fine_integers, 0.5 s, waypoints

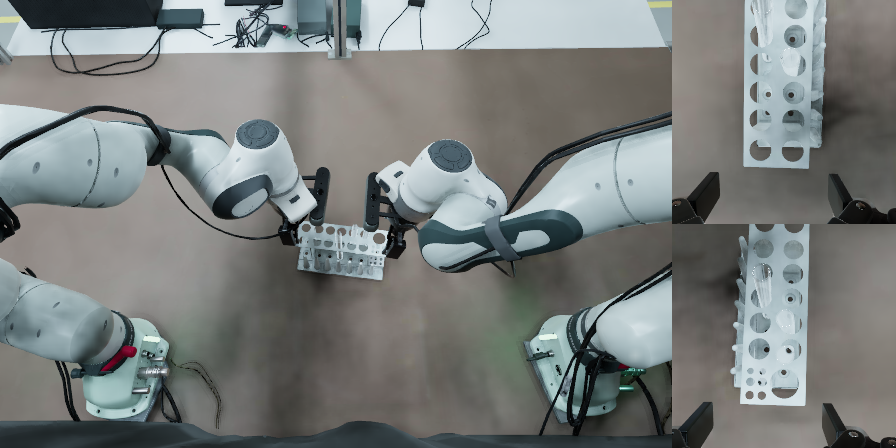R 234 -92 150, 2 19 -98, 99 -12 0, 88. L 264 120 149, -1 -9 -100, -99 13 0, 88. Camera -160 21 1042, 43 1 -90, 0 -100 -1
23413,-9186,14988,-22515,-19971,-2126,8820,26425,11999,14875,20316,-23043,897,8806

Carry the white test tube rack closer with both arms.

done
